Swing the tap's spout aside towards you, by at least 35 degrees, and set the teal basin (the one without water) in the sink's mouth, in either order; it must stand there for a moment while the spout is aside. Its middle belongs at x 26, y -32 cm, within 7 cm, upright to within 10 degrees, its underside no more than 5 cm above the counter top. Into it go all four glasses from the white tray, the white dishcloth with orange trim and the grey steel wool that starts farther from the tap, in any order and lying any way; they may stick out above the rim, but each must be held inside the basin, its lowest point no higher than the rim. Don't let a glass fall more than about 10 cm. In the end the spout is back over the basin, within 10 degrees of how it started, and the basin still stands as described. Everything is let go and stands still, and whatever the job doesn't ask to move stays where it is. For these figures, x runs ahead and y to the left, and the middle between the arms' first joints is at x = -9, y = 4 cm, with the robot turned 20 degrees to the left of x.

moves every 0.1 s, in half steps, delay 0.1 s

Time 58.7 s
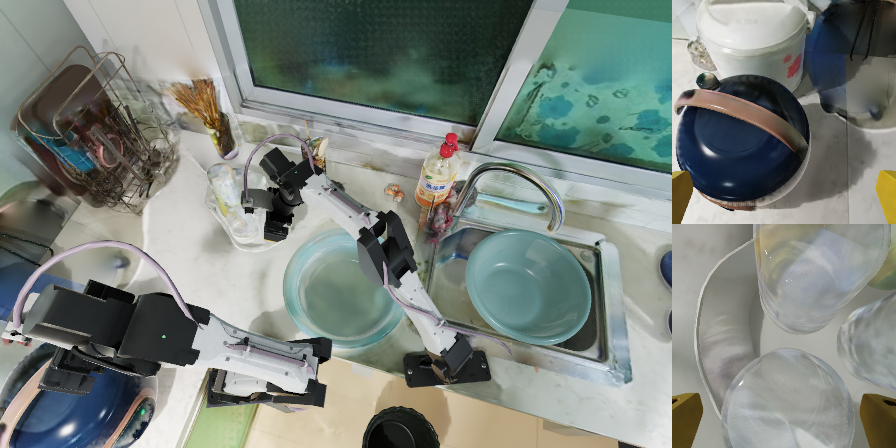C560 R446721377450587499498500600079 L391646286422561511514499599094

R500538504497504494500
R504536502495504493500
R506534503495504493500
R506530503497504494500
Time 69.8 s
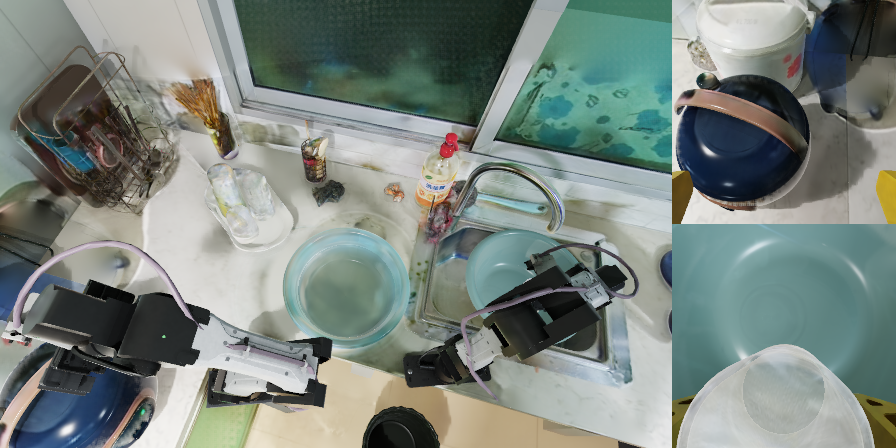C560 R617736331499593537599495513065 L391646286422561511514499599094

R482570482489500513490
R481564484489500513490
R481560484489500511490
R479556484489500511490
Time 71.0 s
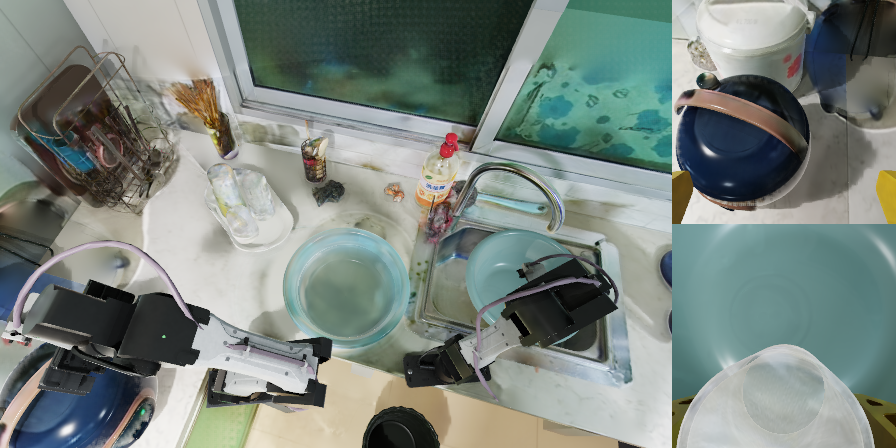C560 R618748331499593536599496513065 L391646286422561511514499599094

R475532486491500511490
R475530486491500511490
R475530486491500511490
R479526486491500509490
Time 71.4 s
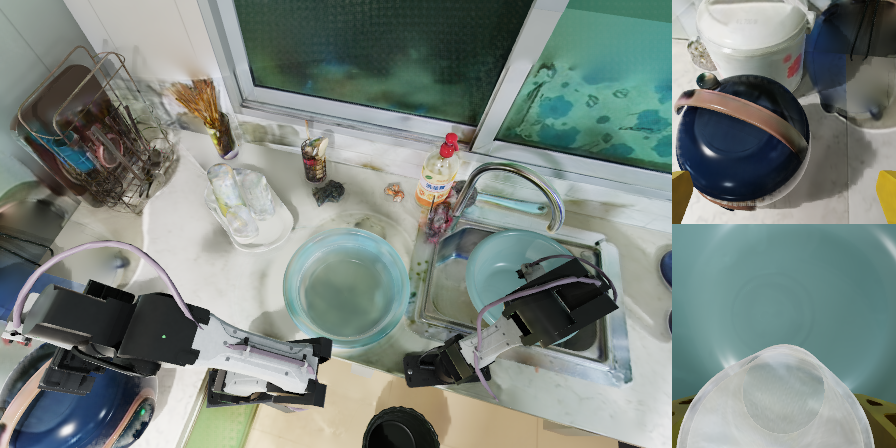C560 R617750331497594535599498513065 L391646286422561511514499599094

R489516491493500505490
R496506496
R498502498
hold
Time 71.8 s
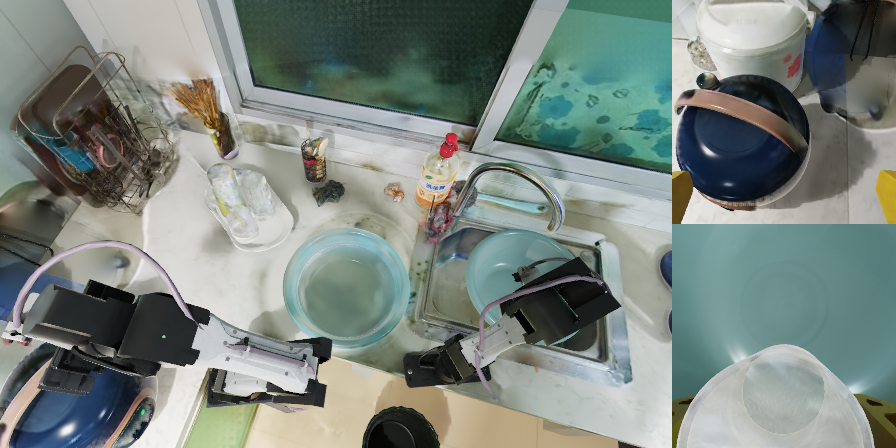C560 R615752330495595532599501513065 L391646286422561511514499599094

hold
R498500500500500502520
R498500500500500500520
R500498500500500500517
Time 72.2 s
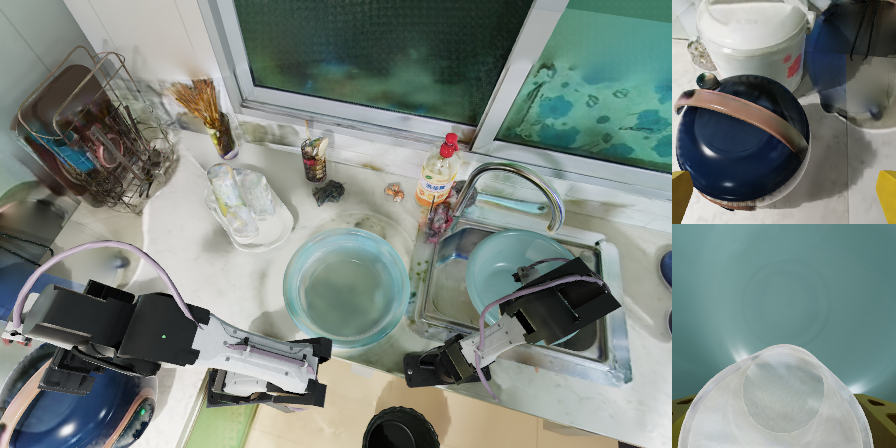C560 R615752329494595532599501513075 L391646286422561511514499599094

hold
hold
hold
R502488502
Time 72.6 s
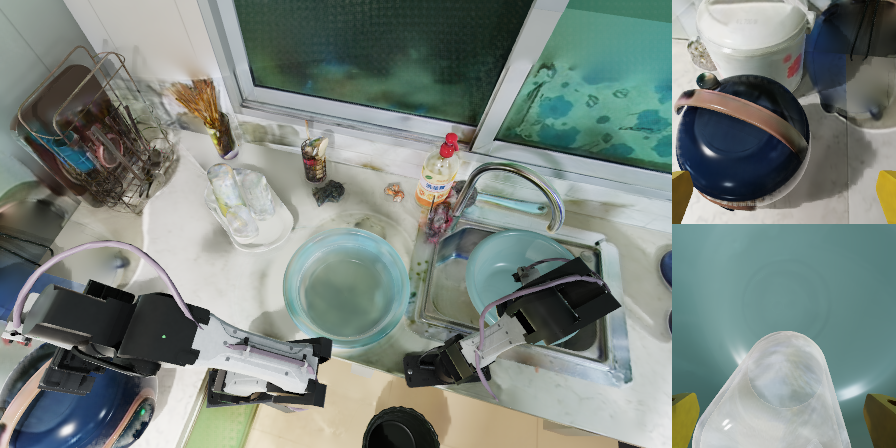C560 R615752329494595532599501513083 L391646286422561511514499599094

R502476504
R507454507
R519430514505500492500
R524410520507500489500
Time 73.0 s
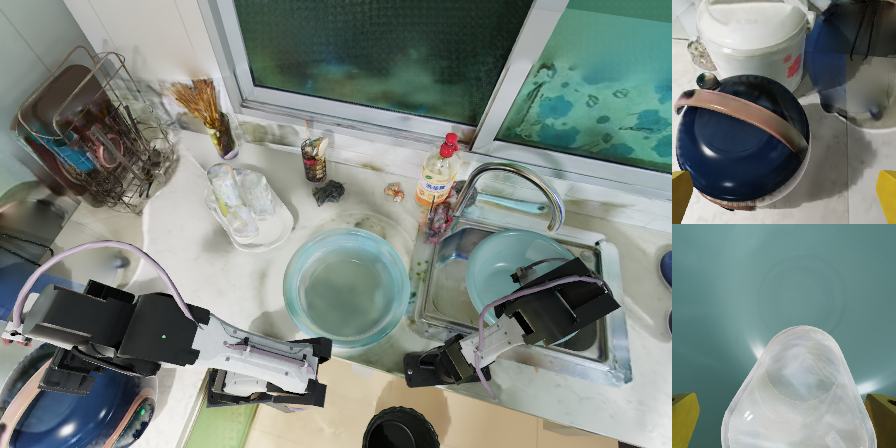C560 R612750328490595530599506513083 L391646286422561511514499599094

R524404522507500489500
R508404525507500491500
R494408525509500491500
R469420525511502491500
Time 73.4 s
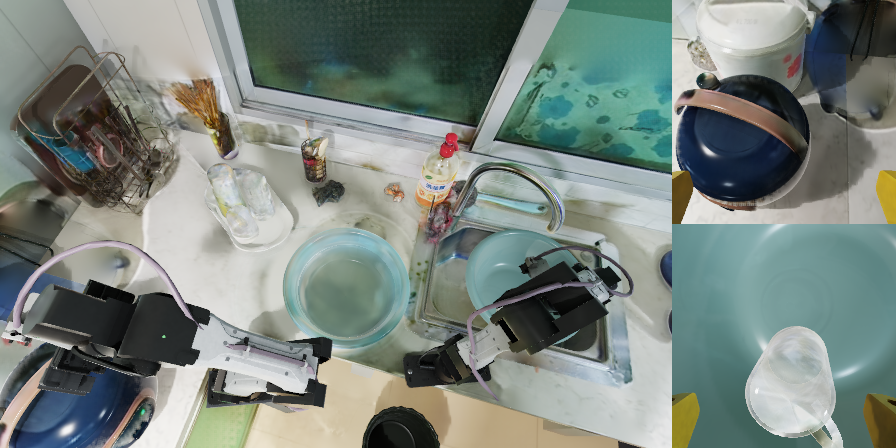C560 R612737329491595530599505514083 L391646286422561511514499599094

R453430526513502493500
R441442525512502497500
R426456519510502501500
R418464514510504503500
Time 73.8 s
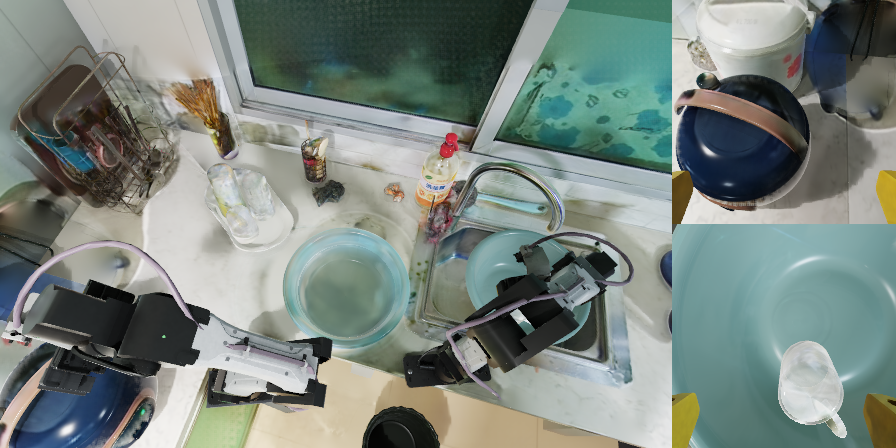C560 R605726333494594535599500515083 L391646286422561511514499599094

R418464514510504505500
R420464514510506505500
R418468516510506505500
R420470512510506505500
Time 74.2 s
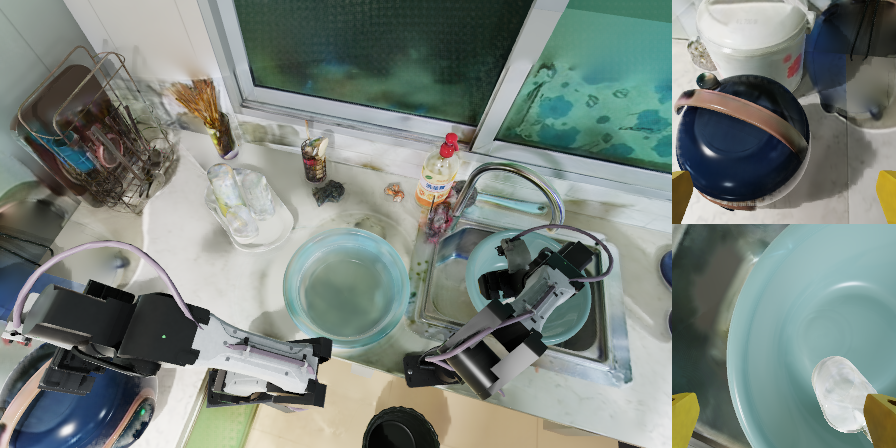C560 R592719335494592539599499517083 L391646286422561511514499599094

R420472512507506507500
R418474512507508507500
R421478510505508507500
R423482509505512507500
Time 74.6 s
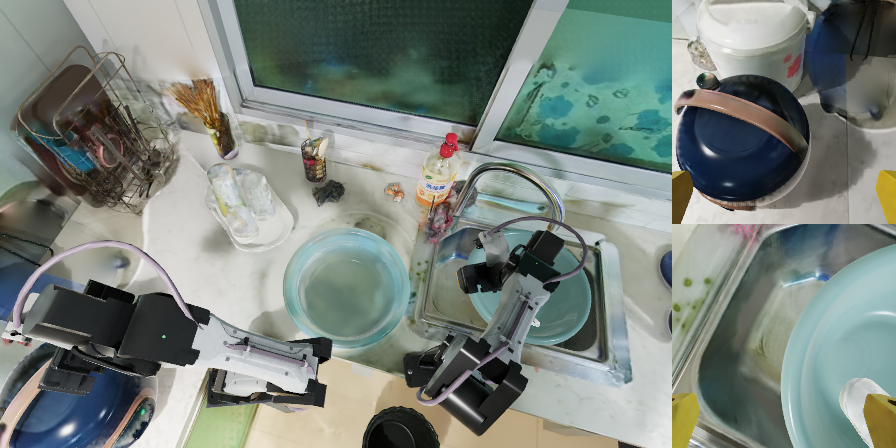C560 R578713338492589544598499520083 L391646286422561511514499599094

R425486509504512504500
R429490509502514504500
R433490512504516504500
R434492516504518502500
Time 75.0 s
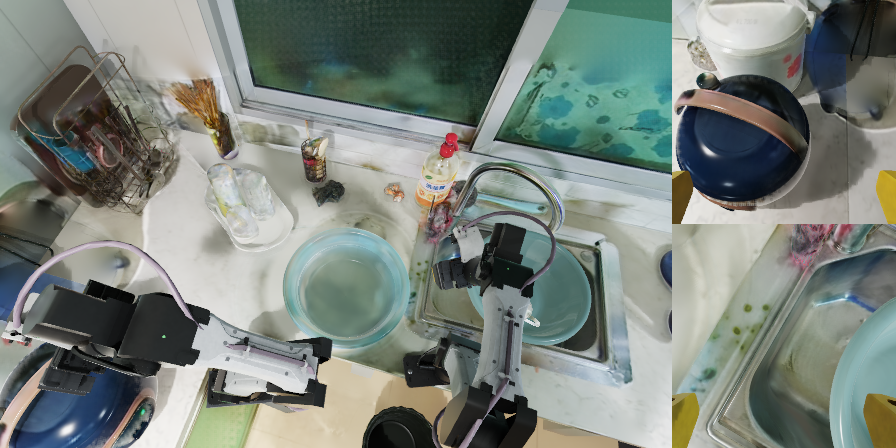C560 R563709341489587547597500523083 L391646286422561511514499599094

R438492516504518502500
R440494516504520500500
R440492520506522501500
R442490523508522501500
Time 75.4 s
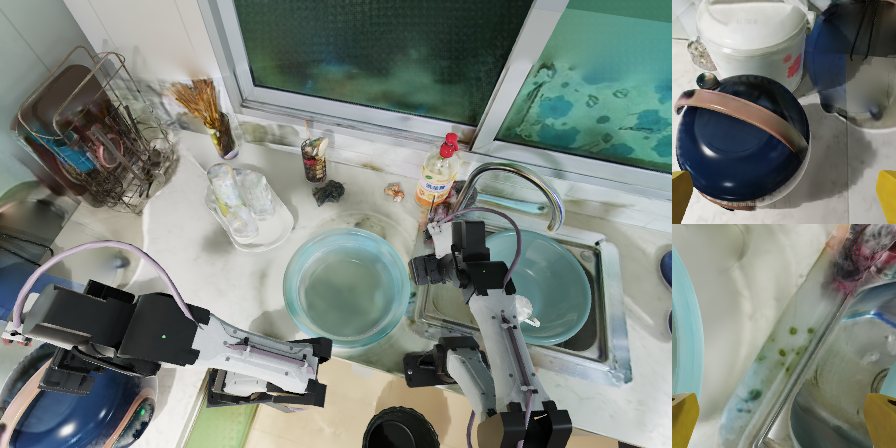C560 R548707343486586549597501525083 L391646286422561511514499599094

R443486525510522499500
R441482528510522499500
R440474534514520499500
R438464540518520502500
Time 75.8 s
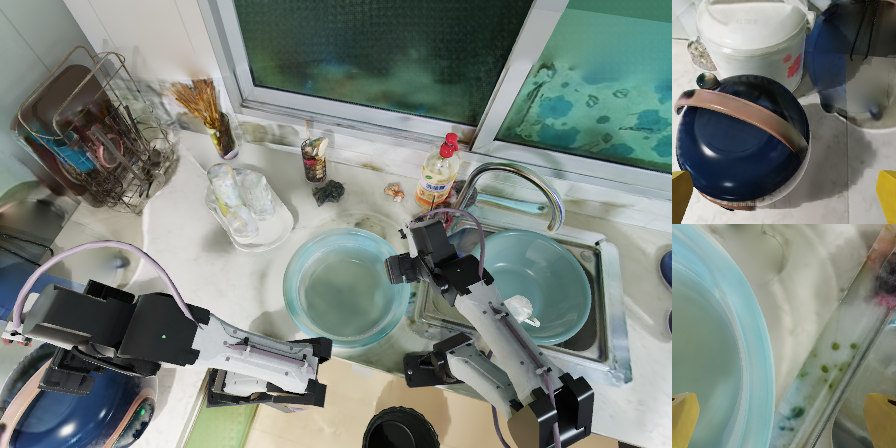C560 R535708344487586549597501525083 L391646286422561511514499599094

R436464540518518502500
R434462540518516504500
R432464538518516504500
R428464537520514504500
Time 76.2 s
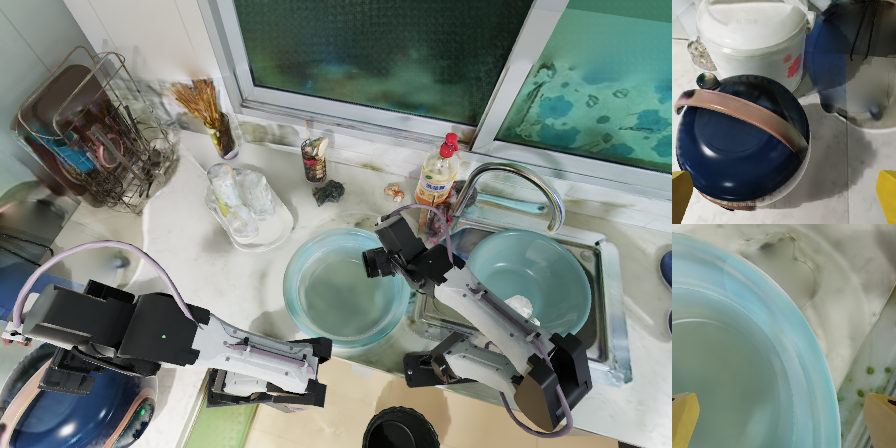C560 R522707348488584552597500523083 L391646286422561511514499599094

R430464539520514504500
R428466539520514504500
R426466537520512504500
R424468535518510504500
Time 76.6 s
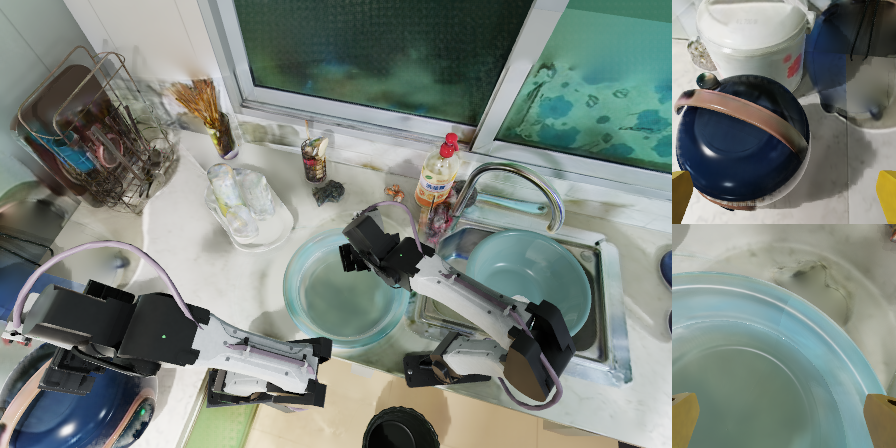C560 R509705352488582556597499522083 L391646286422561511514499599094

R424468535518510504500
R420470537520510504500
R420472535520510506500
R421476533520510506500
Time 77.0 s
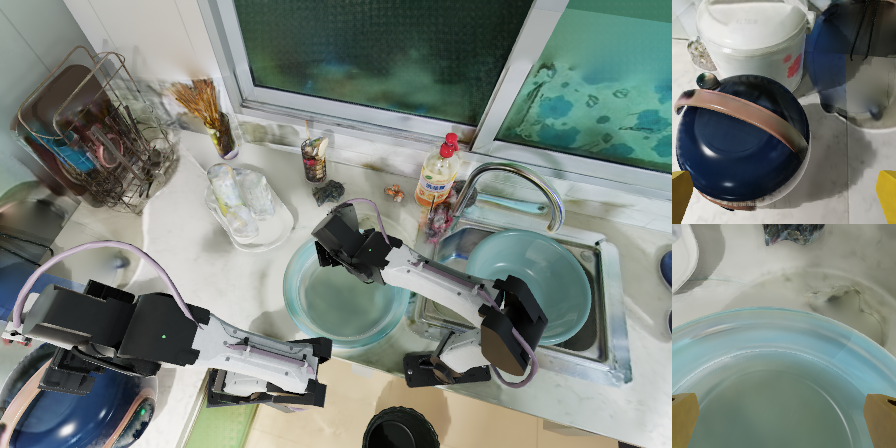C560 R496704355487579560597499522083 L391646286422561511514499599094

R419478532520510506500
R419480532518508504500
R419482530518508504500
R417484530520508504500
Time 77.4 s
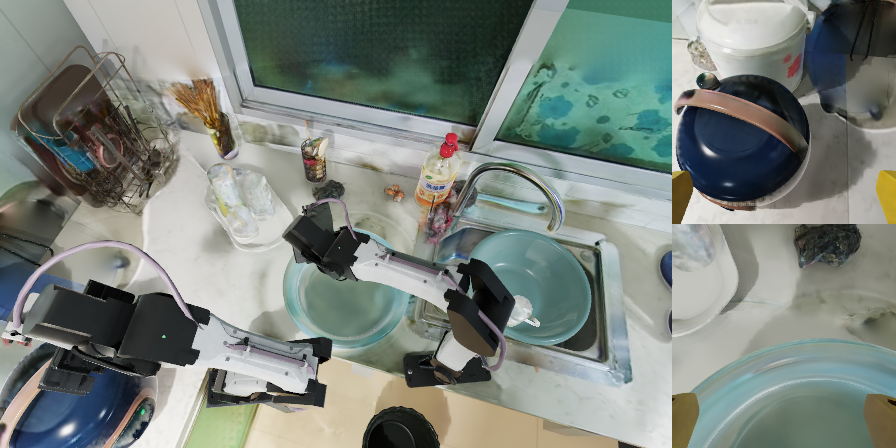C560 R482705358487577563597498522083 L391646286422561511514499599094

R417484528520508506500
R417488528518508506500
R417490528518508506500
R417492526518508506500
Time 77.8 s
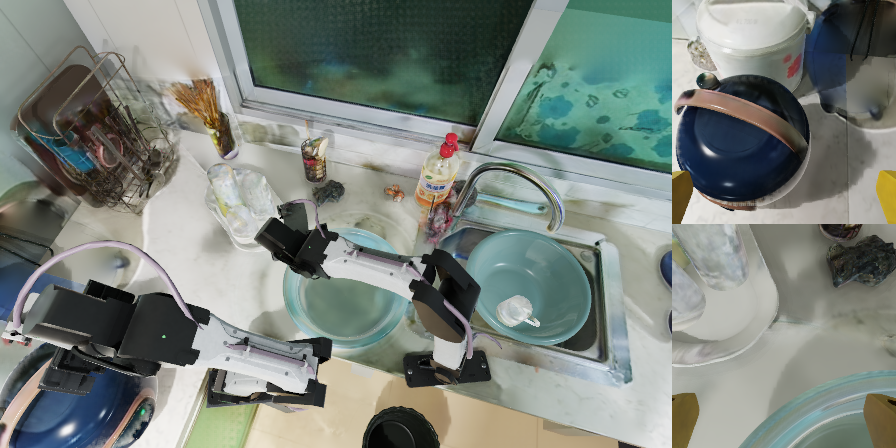C560 R468706361486573566597498522083 L391646286422561511514499599094

R417496524518506506500
R416498522520506504500
R419498522518506504500
R420500520518506504500
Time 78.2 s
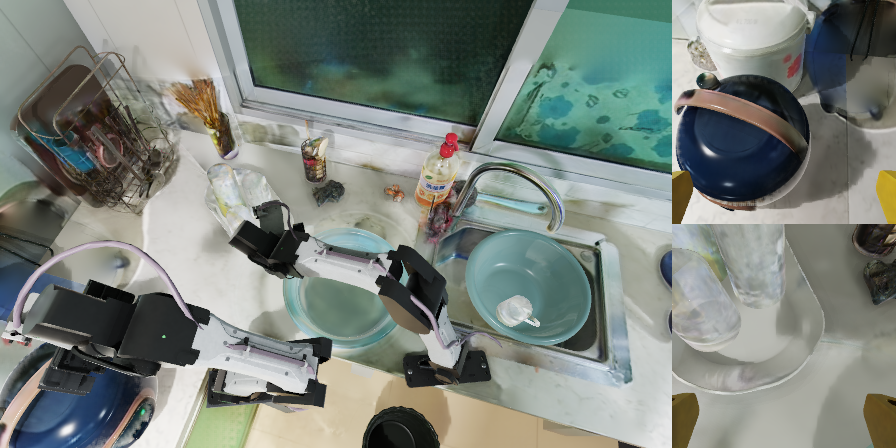C560 R454708363485570570597498523083 L391646286422561511514499599094

R426500519518506506500
R448498515516508504500
R454498514514508503500
R456494514514508503500
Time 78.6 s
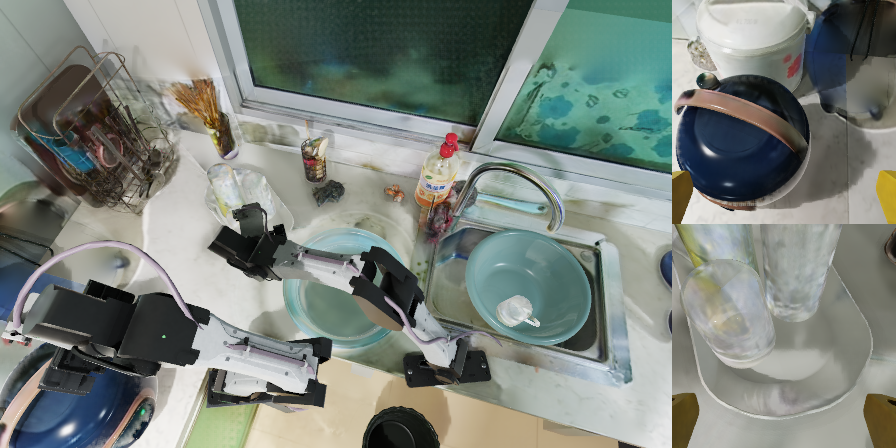C560 R443711365484567572597498523083 L391646286422561511514499599094

R460494514512506503500
R467498511512506501500
R477496508510506501500
R481496506510506501500
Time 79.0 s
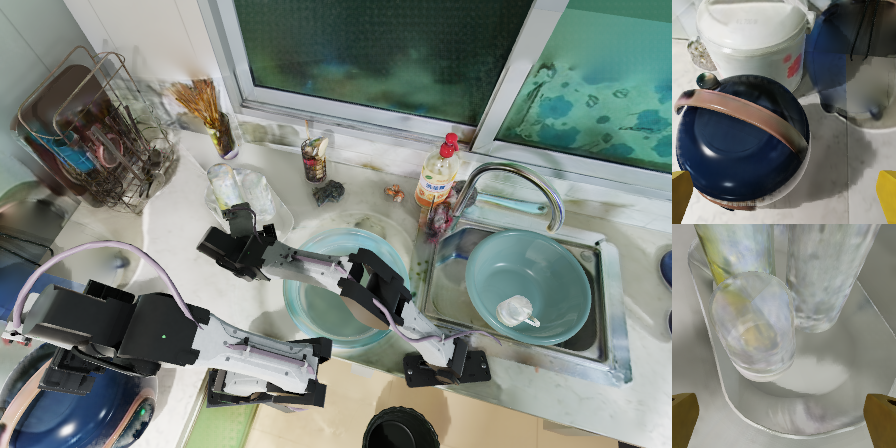C560 R437712366483565574597499523083 L391646286422561511514499599094

R481496506510506501500
R479496508510506501500
R479498506510506501500
R481498506510506501500
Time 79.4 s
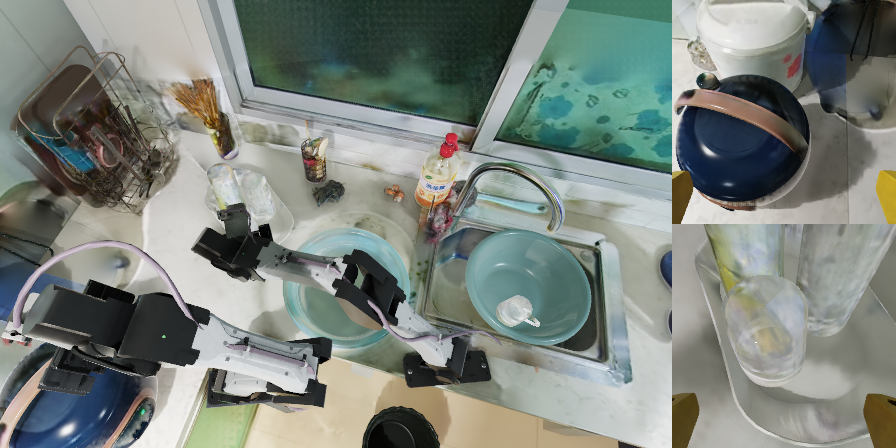C560 R434713367483564575597499523083 L391646286422561511514499599094

R483496506510506501500
R489494505508506501500
R493494505508506501500
R496492504508506501500
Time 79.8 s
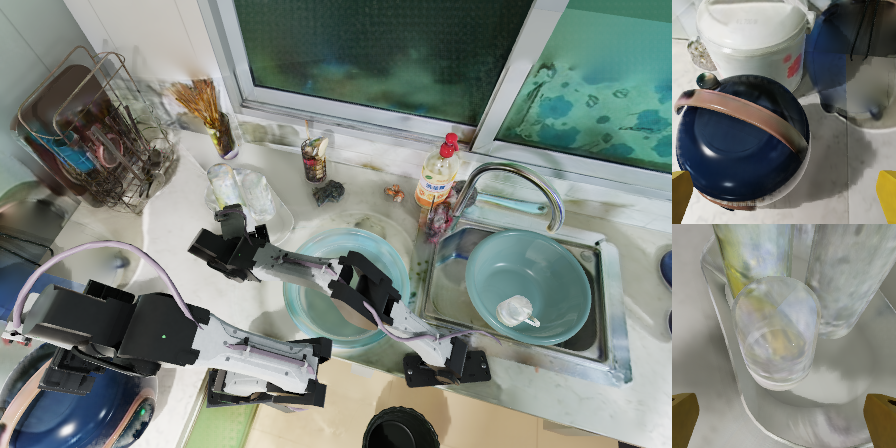C560 R432713367483564575597499523083 L391646286422561511514499599094

R496492504508506501500
R496494504508506501500
R496494504508506501500
R498496504506504501500
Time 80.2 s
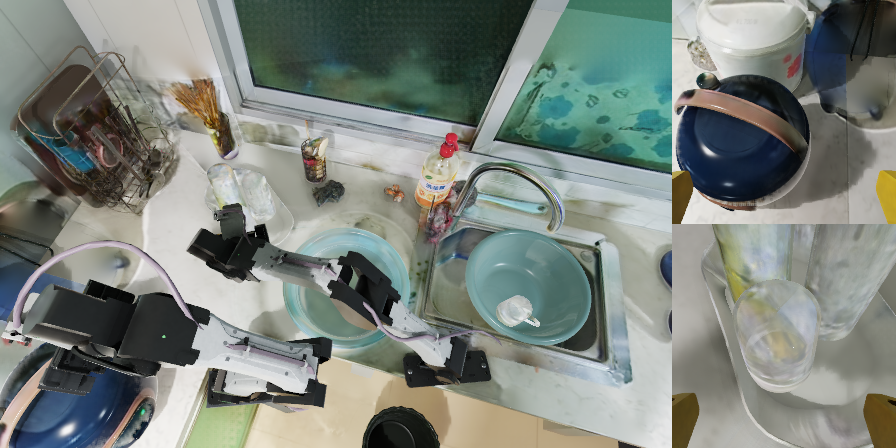C560 R432713367484563576598499522083 L391646286422561511514499599094

R500496504
R500496504
R500496502
hold
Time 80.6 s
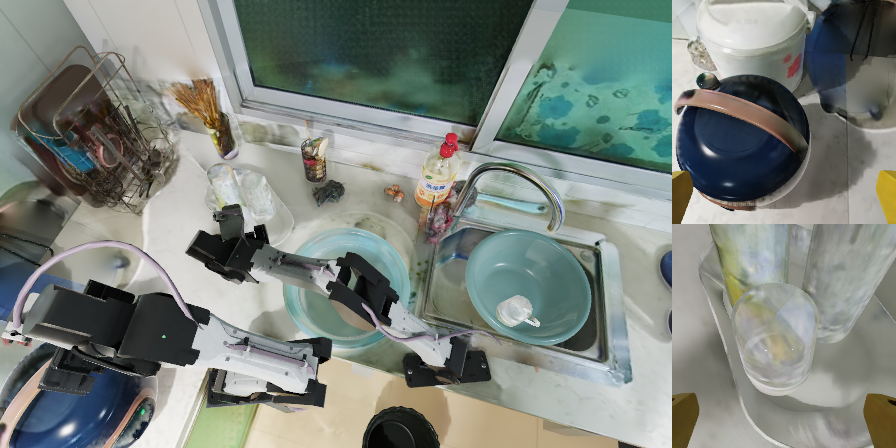C560 R432713367485561578598498521083 L391646286422561511514499599094

hold
hold
hold
hold
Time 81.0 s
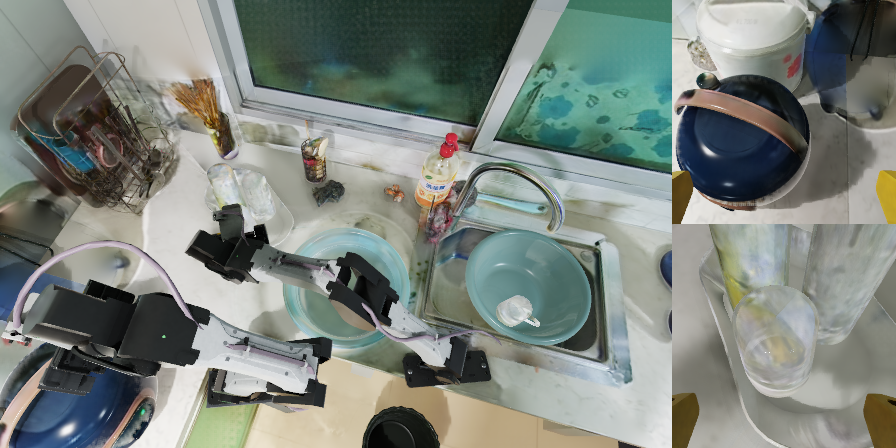C560 R431712367485561578598498520083 L391646286422561511514499599094

R497504508
R494508516500496500500
R491516531500494500500
R492524541498490496500
R493536552497490494500
R494540560497492494500
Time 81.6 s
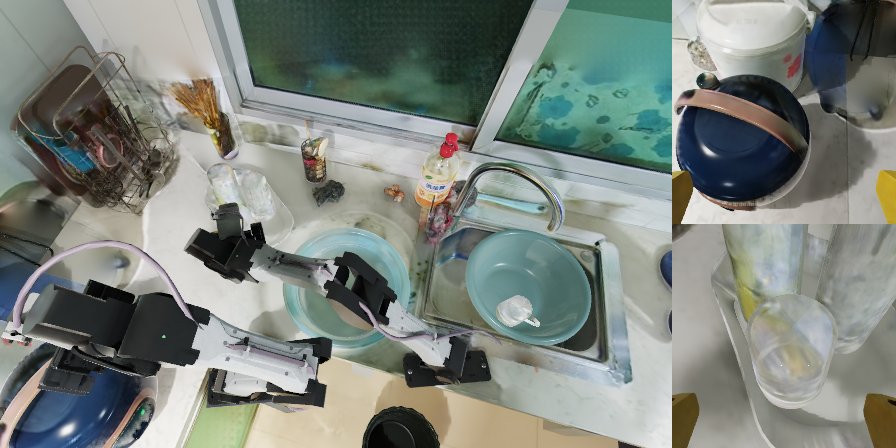C560 R428714370482559578597501523083 L391646286422561511514499599094

R498530546497492494500
R497526536496492496500
R493520531496494498500
R493518531498494498500
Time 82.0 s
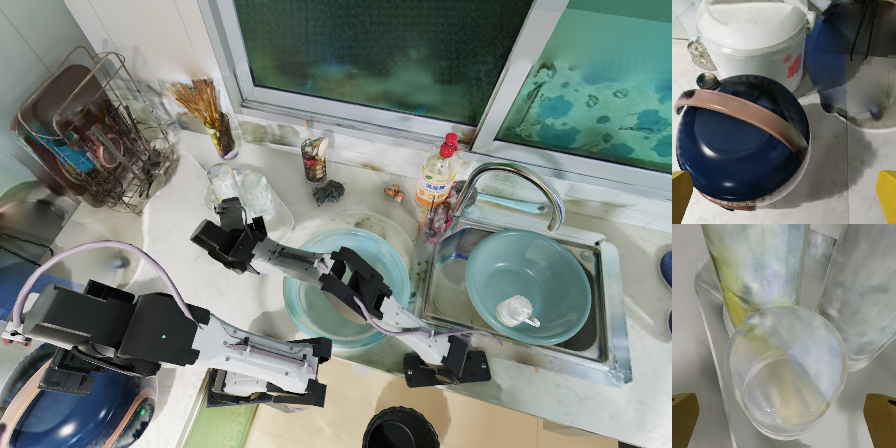C560 R428719377481560578597499524083 L391646286422561511514499599094

R499520530
R503520528496496496500
R501516526
R500514526
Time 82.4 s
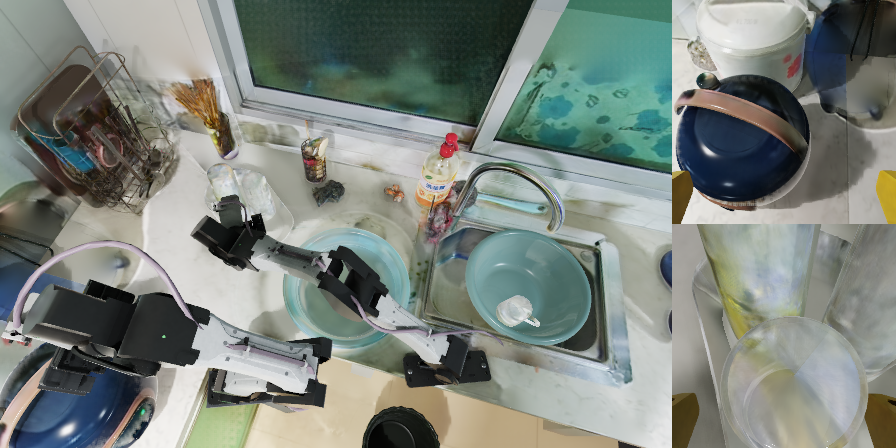C560 R426721380480560578597499525083 L391646286422561511514499599094

R502516524
R504518524
R506516519
R507510515
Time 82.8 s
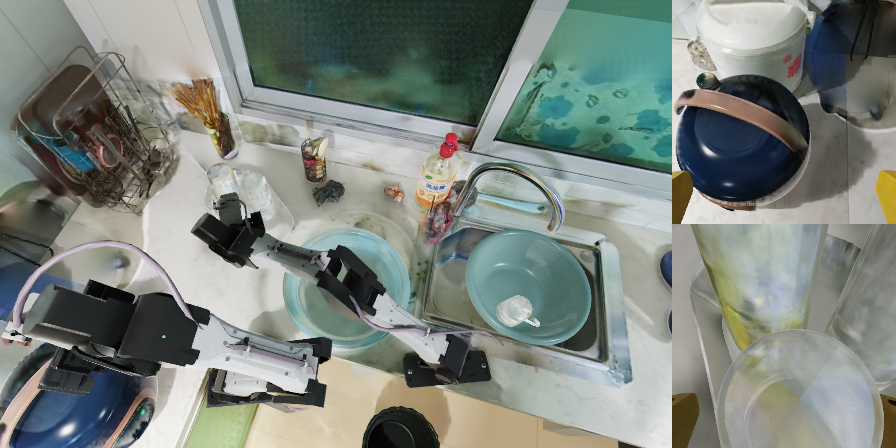C560 R425722382480560578597500525083 L391646286422561511514499599094

R507508511
R505506511
R507508511
R507508511
R507508509
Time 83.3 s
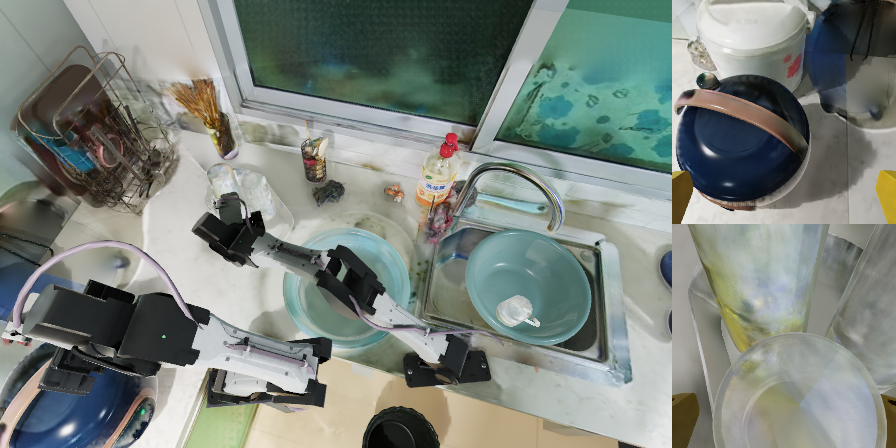C560 R425723383480560577597500526083 L391646286422561511514499599094

R505506507
R502504502
hold
hold
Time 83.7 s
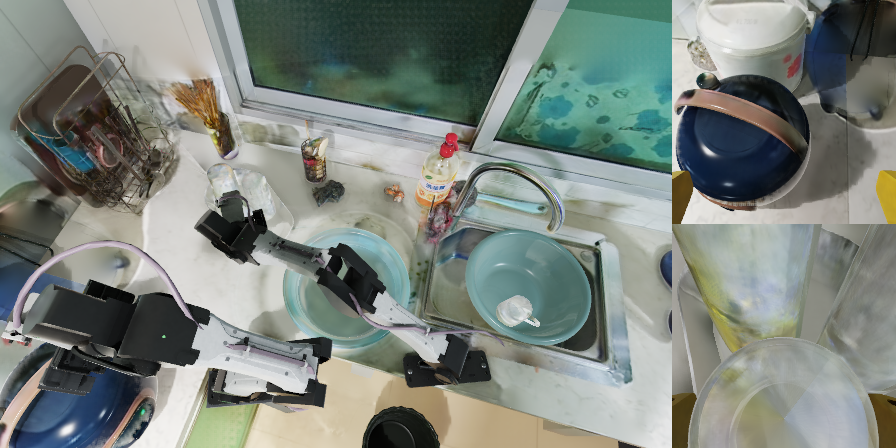C560 R426724384480561576596499526083 L391646286422561511514499599094

hold
hold
R498498500500502500460
R498498500500500500460
R498498500502500502460
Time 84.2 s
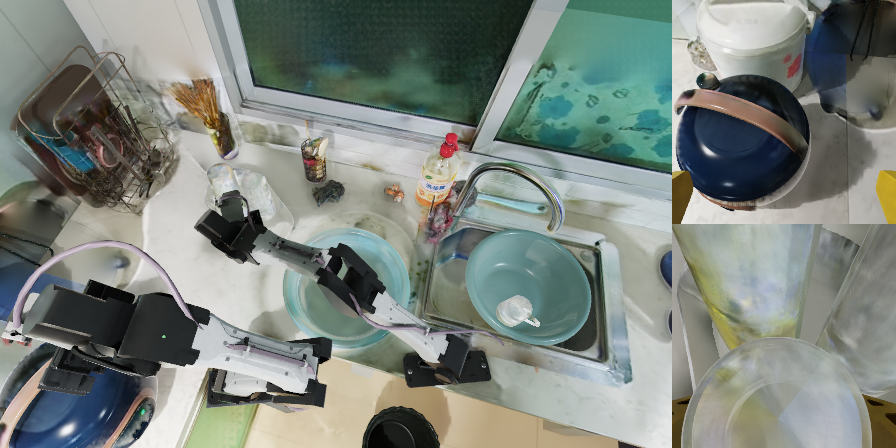C560 R426724384480562576596498526066 L391646286422561511514499599094

R500498498502500502460
R500500498500502500460
R504500496
R502488498502502500490
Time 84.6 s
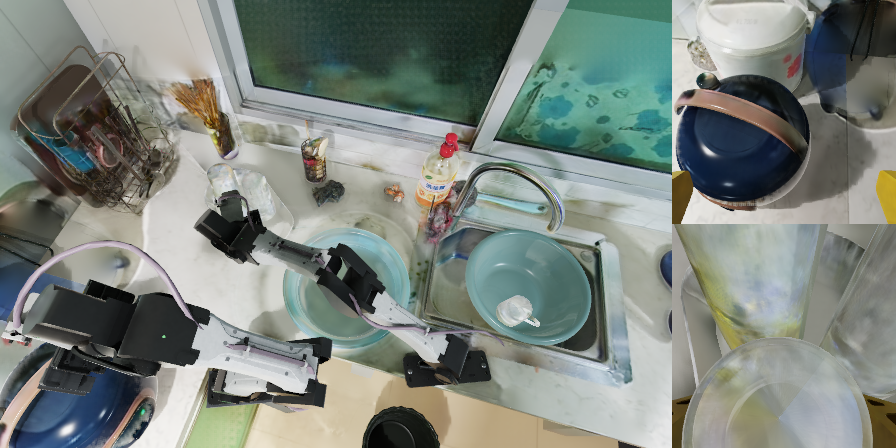C560 R426724384480561576596499527066 L391646286422561511514499599094

R502476498506502503490
R502452498510502503490
R504428496514502503490
R509394493518502504490
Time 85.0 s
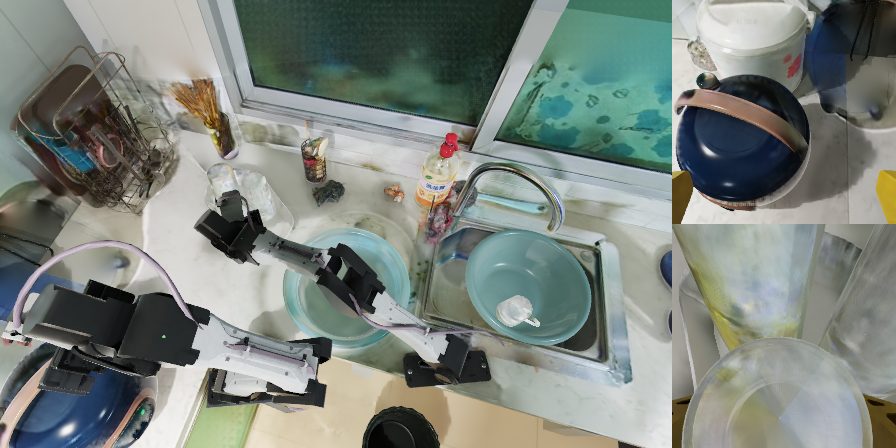C560 R426724384480561577596498526066 L391646286422561511514499599094

R509362489522502506490
R506340484525500510490
R503348486523500512490
R503344488523502514490
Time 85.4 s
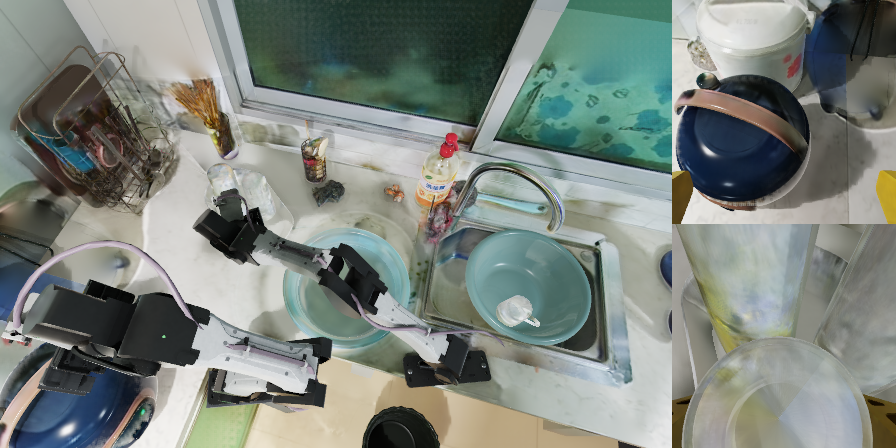C560 R427718383481558579596495527066 L391646286422561511514499599094

R503372492519502512490
R505394494515504509490
R503404494513502511490
R501402494513502513490
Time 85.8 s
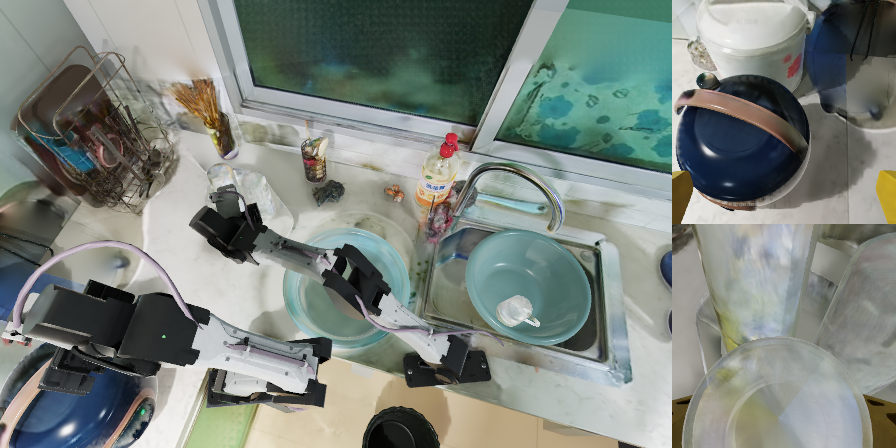C560 R427713383481556581596494527066 L391646286422561511514499599094

R498400496515502515490
R498400496515502515490
R498408496513502513490
R502428496509502511490
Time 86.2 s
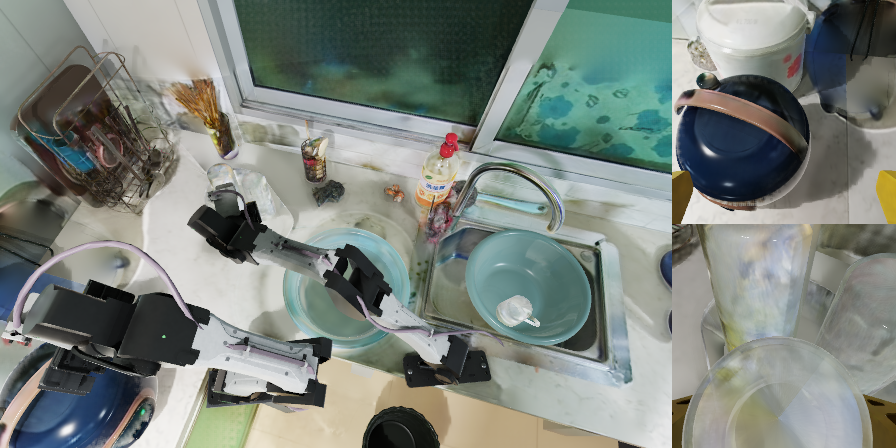C560 R427708382480553582596495526066 L391646286422561511514499599094

R500458500505502507490
R500486504
R498506502
R498512500
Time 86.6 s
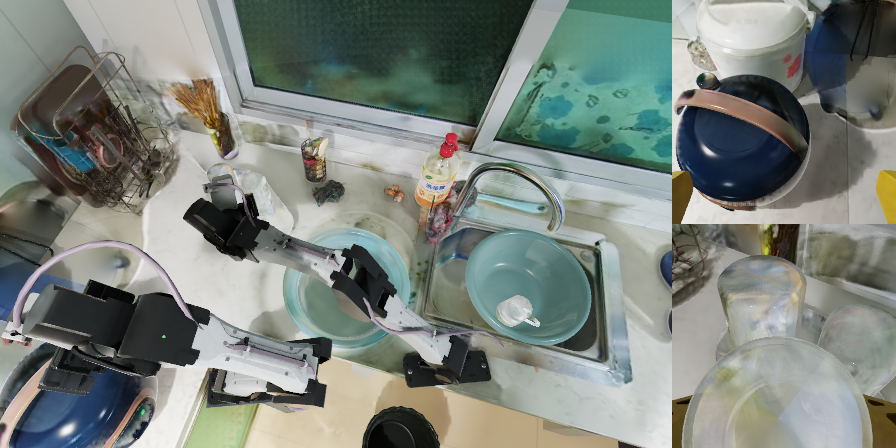C560 R427699382478549585597499525066 L391646286422561511514499599094

R498514500
R498512500
R498512502
R498512500
R498514500
R500516500
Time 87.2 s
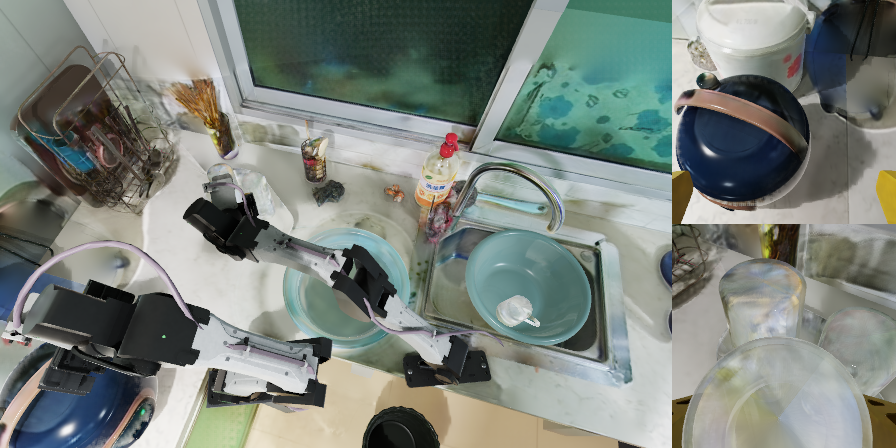C560 R427698382478548585597499525066 L391646286422561511514499599094

R500516500
R502514496
R507512491
R518510482
R529506473
R543482466
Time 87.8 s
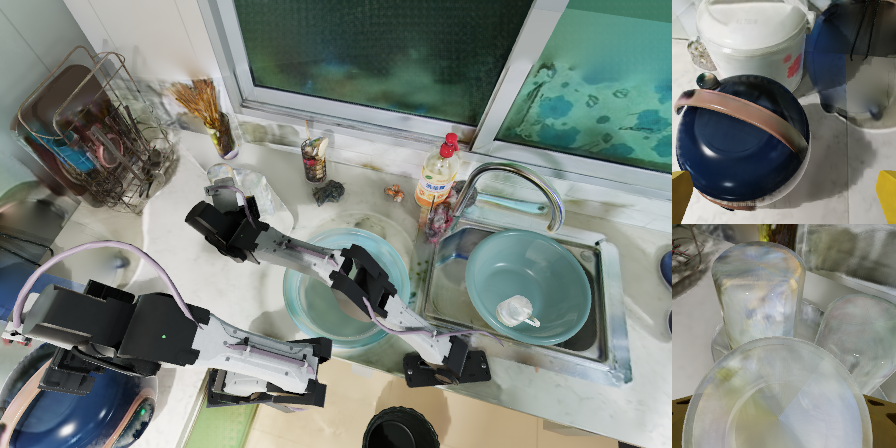C560 R428703381480550584597496525066 L391646286422561511514499599094

R554452465501502506490
R569438474503504510490
R580442486501506510490
R591456499499510506490
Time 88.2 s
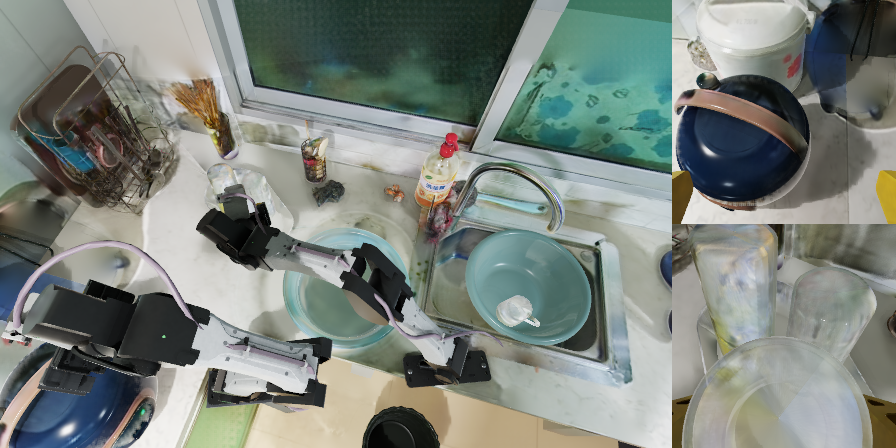C560 R436701376480551584596496526066 L391646286422561511514499599094

R594472507498510504490
R603480518498512504490
R607482520498512504490
R603478518497512506490
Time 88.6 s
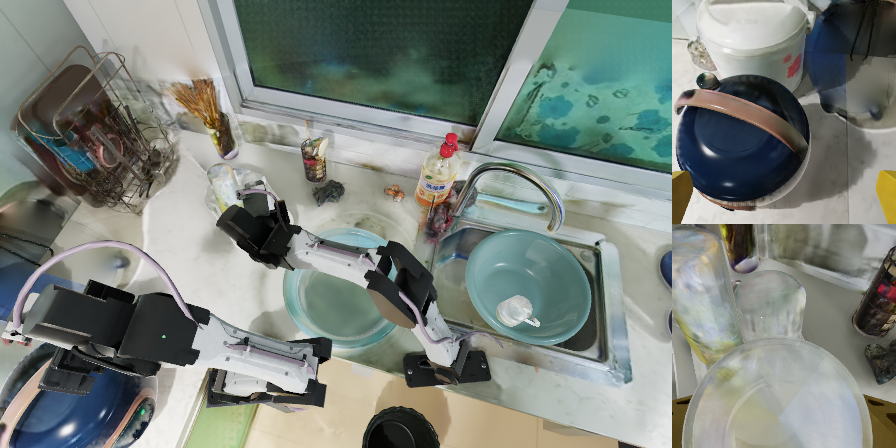C560 R449697376483552584597496522066 L391646286422561511514499599094

R599476516497510506490
R597478513497510506490
R597484513498508504490
R597488511496508502490
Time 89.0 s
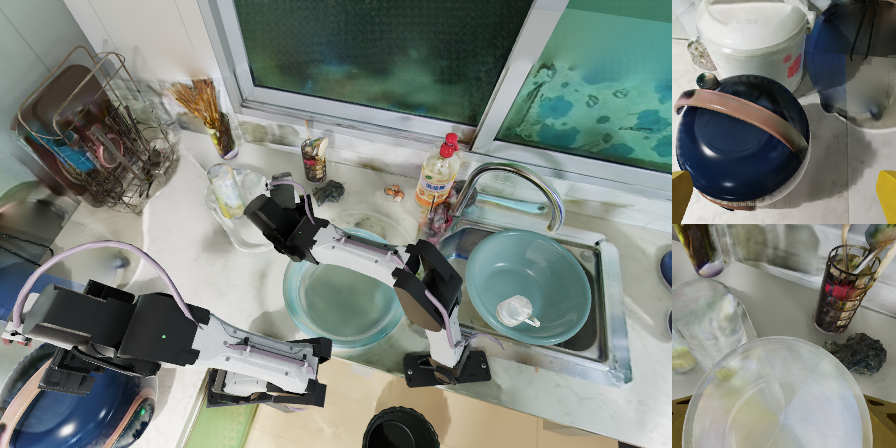C560 R464693379487553584599497516066 L391646286422561511514499599094

R597490511496508502490
R596490509496506500490
R598492507496506500490
R598494505496506500490
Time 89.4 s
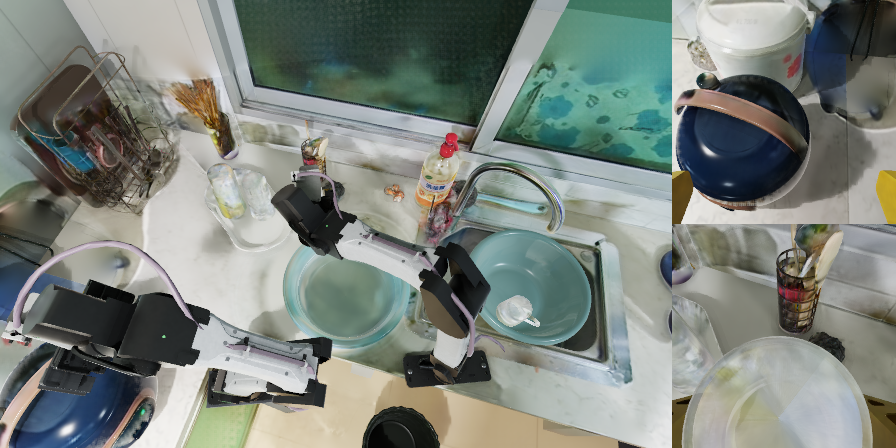C560 R479691381491554584599499511066 L391646286422561511514499599094

R596498503494506499490
R595502499494506499490
R595506495494506499490
R595510491494504497490
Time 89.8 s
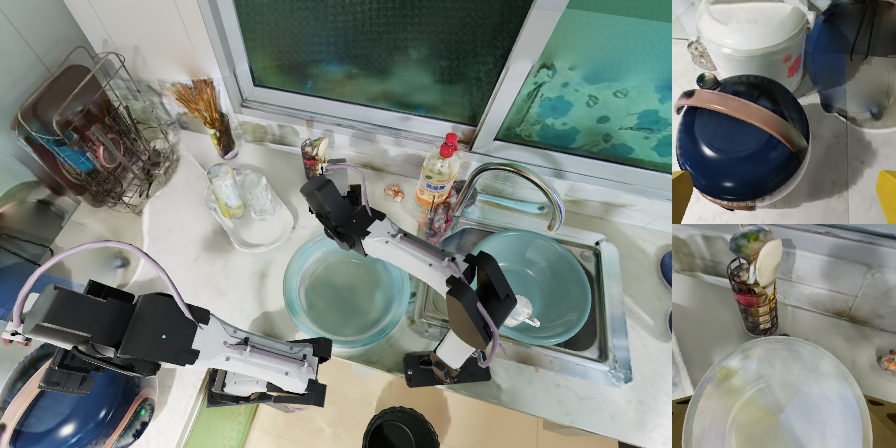C560 R494688383495554584600500506066 L391646286422561511514499599094

R595514489492504497490
R594516485492504497490
R590518483492504499490
R588522478492504499490
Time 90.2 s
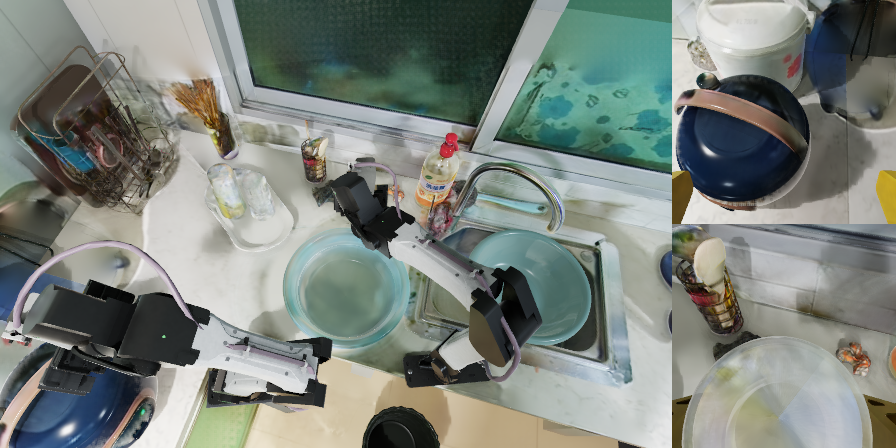C560 R509687382500556583600500501066 L391646286422561511514499599094

R589526474492504499490
R587528472492504497490
R585532468492504497490
R584534466490504499490
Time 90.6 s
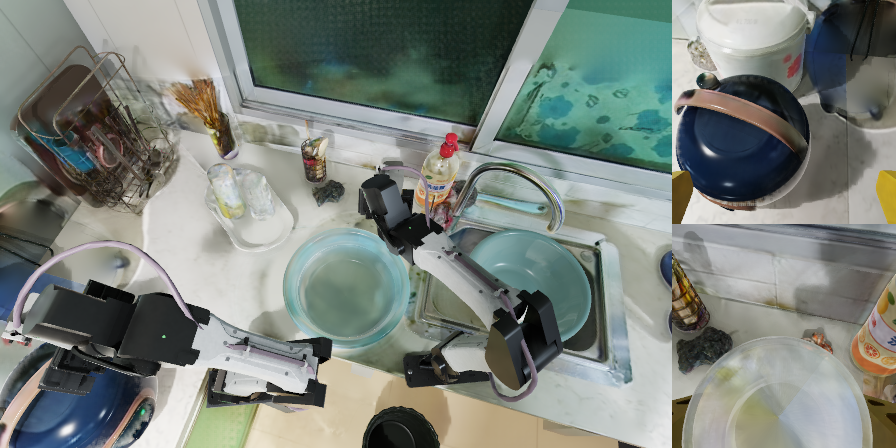C560 R524688379504557582600500495066 L391646286422561511514499599094

R582536466490502499490
R578538461492502499490
R574542457492502499490
R570544457490502499490
